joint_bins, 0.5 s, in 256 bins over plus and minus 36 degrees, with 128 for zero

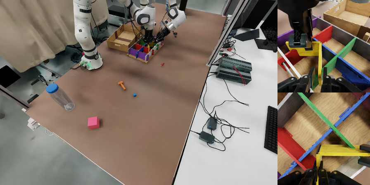R joints 45 20 5 -123 -3 141 -81, 361 -98 90, -2 -2 -100, 73 68 -3, 7. L joints -22 48 -21 -86 -35 114 122, 405 -16 101, -59 -47 -65, -63 77 1, 22. Camera 852 -1152 858, -30 50 -81, 88 48 -2

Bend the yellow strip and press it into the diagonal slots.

128 132 128 127 127 132 129 0 133 126 128 132 131 120 126 62
